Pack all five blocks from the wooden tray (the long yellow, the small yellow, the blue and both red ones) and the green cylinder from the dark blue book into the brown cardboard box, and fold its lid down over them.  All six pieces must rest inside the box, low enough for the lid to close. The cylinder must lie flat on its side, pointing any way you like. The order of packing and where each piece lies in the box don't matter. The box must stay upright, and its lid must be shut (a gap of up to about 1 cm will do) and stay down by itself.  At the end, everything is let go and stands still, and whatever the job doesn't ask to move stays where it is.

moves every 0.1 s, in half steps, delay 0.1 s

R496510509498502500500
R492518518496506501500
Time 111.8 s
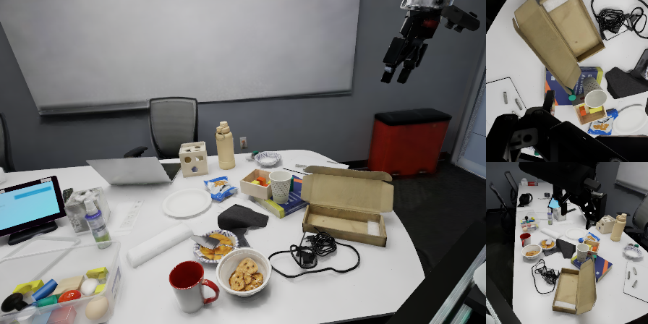C525 R596530424476597510420486441088e647459301

R478544544488514501500
R464566572480524501500
R446592603467540501500
R436606628459550499500
R431616644448560498460
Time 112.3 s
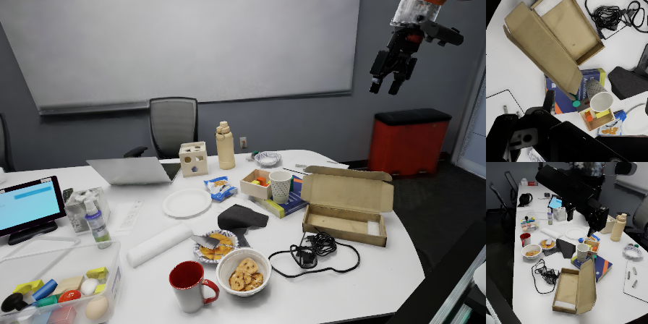C525 R592539430475597502414479453088e640454315

R429622654444566497460
R431622654439568496460
R434620647437570494467
R434618641435570495477
R433616637435570495487
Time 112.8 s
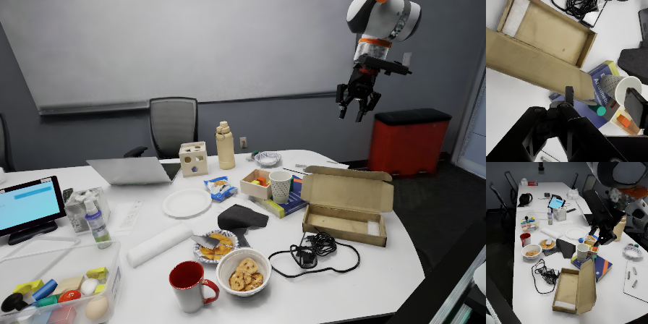C525 R580562451470593479405469502050e616455354

R433618633436570497500
R433620633436568497500
R428628630438566498500
R423632627440564498500
R418638616444558499500
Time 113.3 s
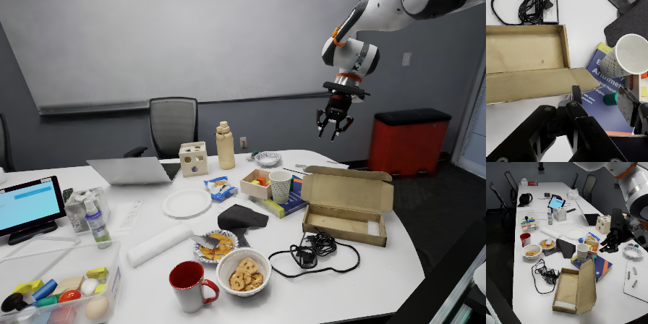C525 R569582468458583463415479549042e601475385

R414640608449552500500
R414636590461538501500
R415630575473526500500
R419618548486514501500
R422604527492508502500
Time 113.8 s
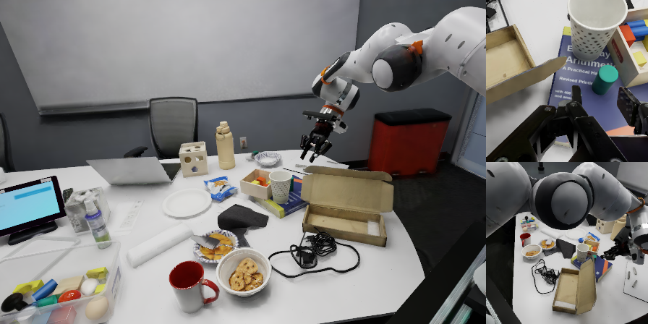C525 R554611484445571456436499577042e601512406

R439574510
R454550507
R472522511
R481504517
R488494517
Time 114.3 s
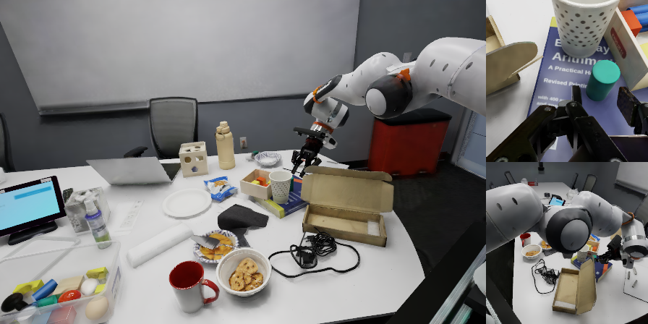C525 R546626483445569454436501577042e600528408

R490492517
R490494517
R491496514
R493498512
R496500509
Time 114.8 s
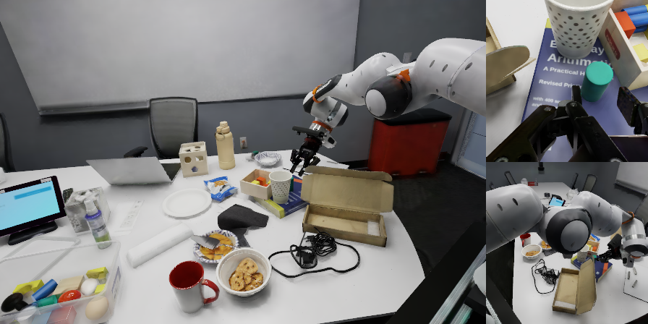C525 R545625484444569455437500578042e600528408

R499502504
R499500502
hold
hold
hold
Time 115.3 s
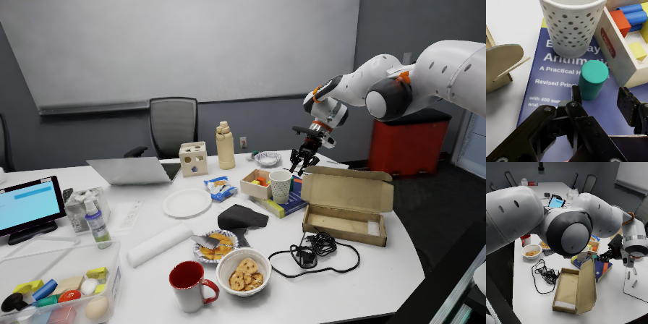C525 R544625485443569456438500579042e601529409

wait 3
R495508497
R486516495
R479528490
R472538486
R469540483
R469540481
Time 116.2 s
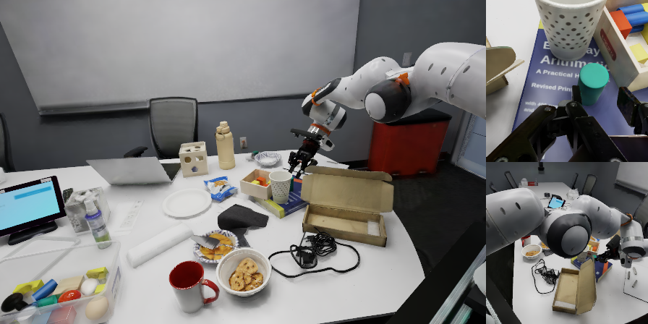C525 R541628484443569455439500579042e600531408

R473534482
R477530483
R487520487
R491512490
R498506492501500498460
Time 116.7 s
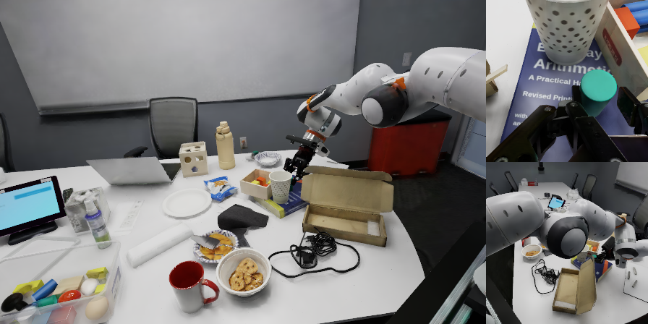C525 R537633482443569455438500579042e598533408

R501502494501500498460
R501500494501500498461
R503500493500500498469
R511490493500500498470
R521480493500498498470
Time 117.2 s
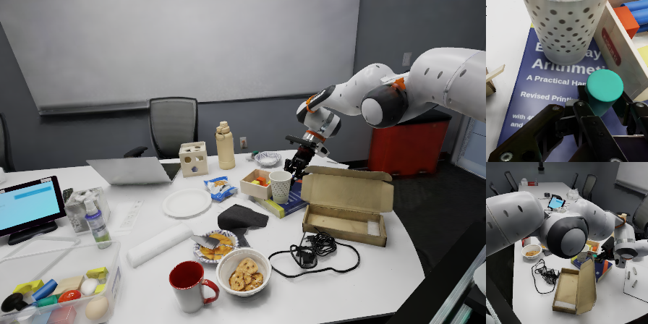C525 R536634482443569456439500579031e597533408

R536460498
R548442505
R542416513498496499490
R533400517496496499490
R515380511502492491490
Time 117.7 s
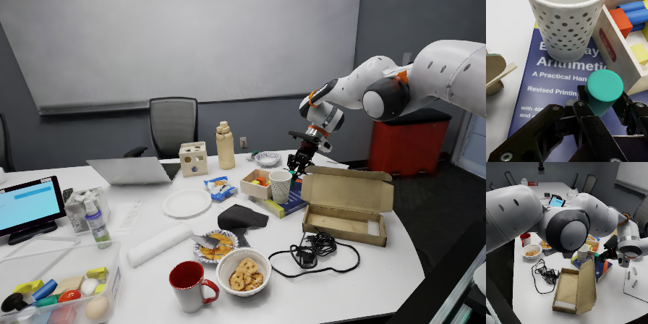C525 R540627484443570457440500580031e598528407

R502370508508488484490
R492358481523482474490
R488352456532478468490
R496366415542476461490
R509378383548474460490
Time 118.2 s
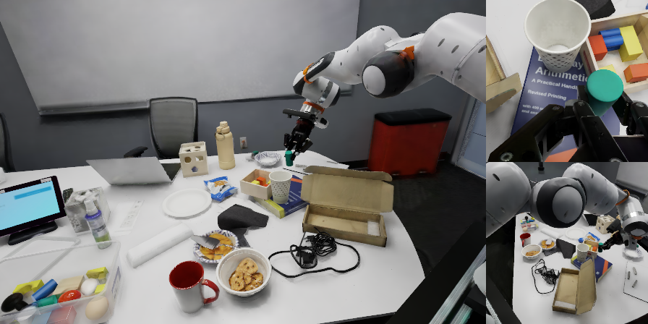C525 R537605487453580463434497575031e594510402

R535418344552474459490
R570470301545474457490
R618560257540476450490
R653632232542474441490e538342310
R668686226548472435490e531380333
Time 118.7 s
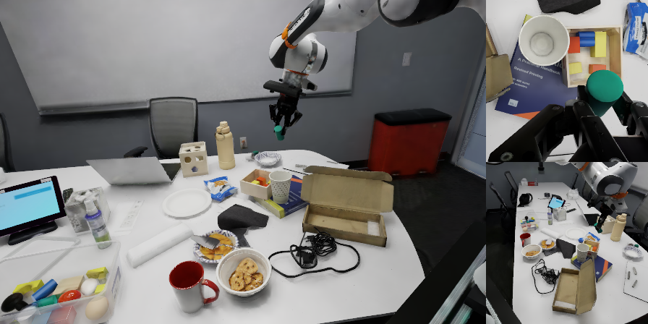C525 R528577482472596495424481562031e584478378

R669710220552472432490e506418349
R663730232550470435490e454468367
R658742247545470438490
R645724302536476451490
R605668395536480463490
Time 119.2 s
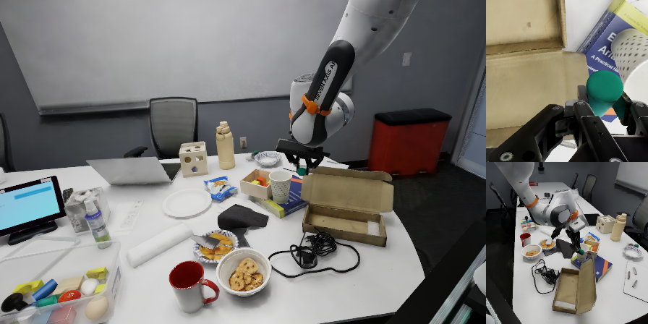C525 R548609444507595532410493543031e577468352

R555612479531486474490
R525586521525488482490
R510566535516492488490
R500556533509494494490
R490538529505496497490
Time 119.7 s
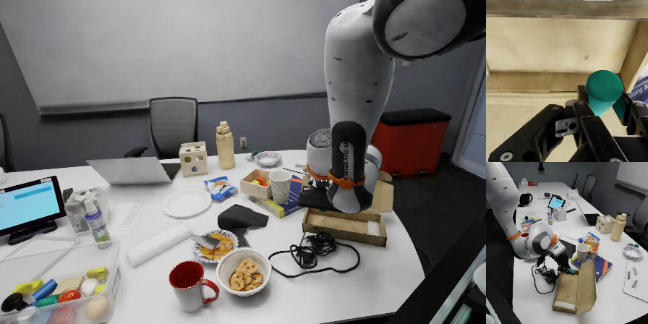C525 R560630432517587546407499536031e557484341

R486524526
R487514522
R486510518
R487508515
R487508515
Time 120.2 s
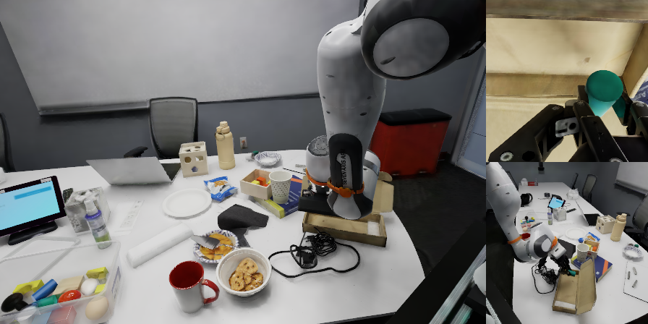C525 R560633434518586547407500536031e554489341

R491508514
R494506512
R497504507
hold
hold
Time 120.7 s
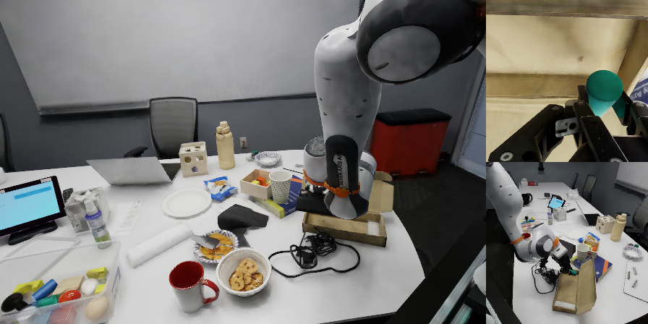C525 R558634436517586548407499536031e553490343

hold
R501498498
R501498498
R501498498
R501498498
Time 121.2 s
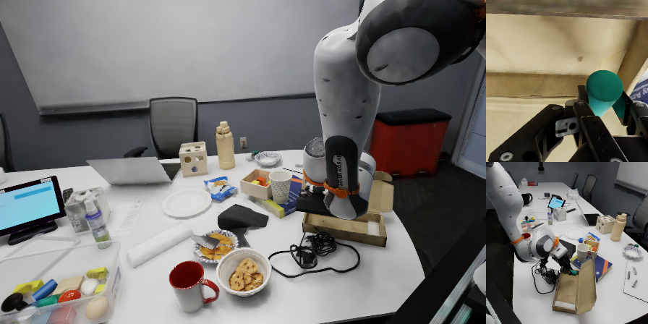C525 R558634436517586548406500535031e553491343

R501498498
R501498498
R501498498
R502510500
R500522502
R501542504
R500558508
R498560511
R497558513
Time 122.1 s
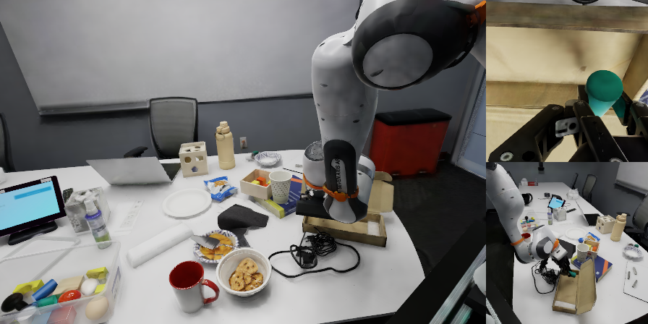C525 R559638435518587546406501535031e552493344

R495548514
R495542514
R493530512
R494522510503502505490
R495512505503502505514
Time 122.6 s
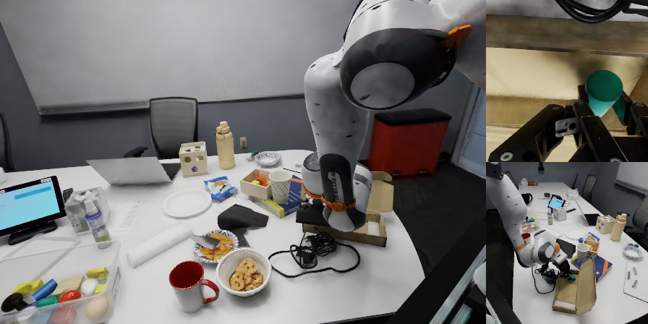C525 R559645435519587546406502534031e549499347

R498506500503502505508
R498504499503502505508
R500504498503502505507
R500504498503502505500
R500504498
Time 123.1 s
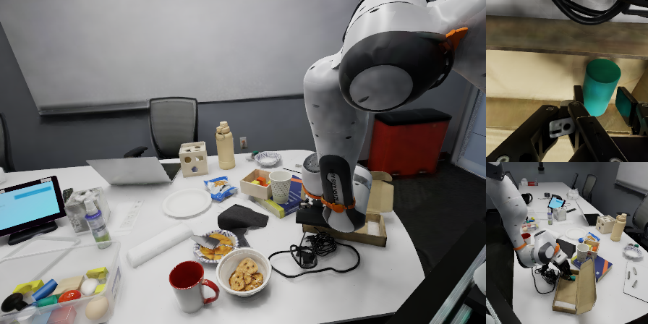C525 R559646436519587546406502534039e549500347

R500504498
R500504498
R501504498
R504504499
R504504499
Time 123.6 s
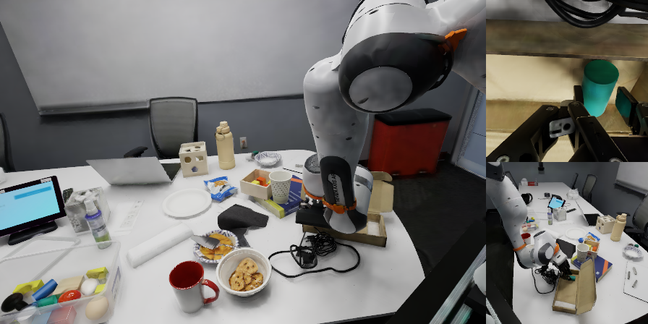C525 R559646435517587547406500535039e549500347

hold
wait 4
R500486498
R501474496
R499438496
R500402498
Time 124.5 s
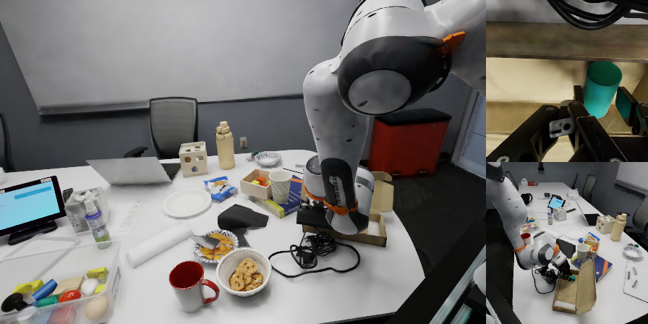C525 R559646436517586548406499535039e549500347

R487362507494502501500
R478338513489504505500
R463330527480508511510
R453332536475510514510
R445352548471512517508
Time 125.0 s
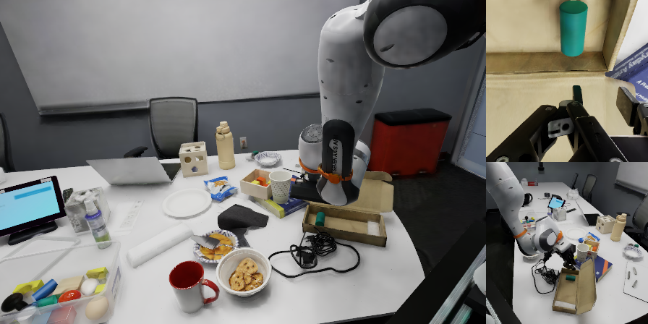C525 R555626442516586549407496537040e556486343

R436370560470512519500
R426390577470512521500
R414408590471514523500
R401432603471514523500
R389452612471514523500
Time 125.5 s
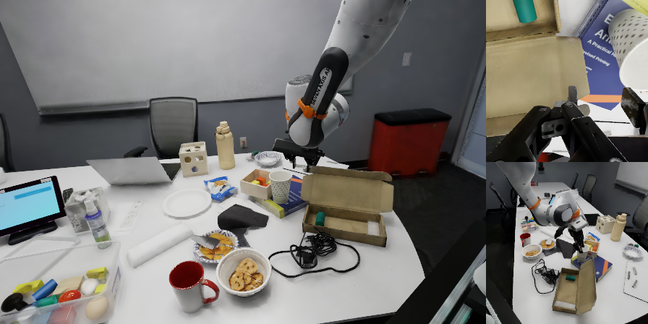C525 R545603455509594534413491548049e575469353

R380484619472514521500
R373514626474512519500
R379552623477510516500
R383576616478508513500
R391600606482504510500
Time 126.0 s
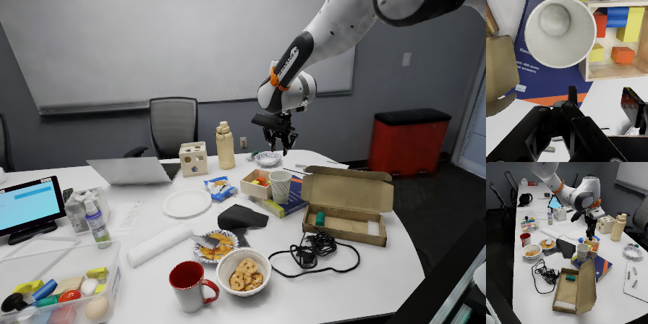C525 R525597478496598519422485560049e575480370

R396612598485502508500
R408618581489500505500
R419622566493498504500
R436602542495498503500
R450578524
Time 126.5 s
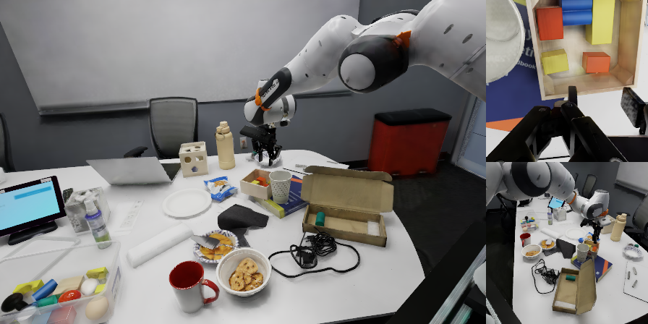C525 R514613492493599514424486563049e569504386

R461544509
R467516501
R470502497495498503500
R473496492495500503500
R477498491494500501500
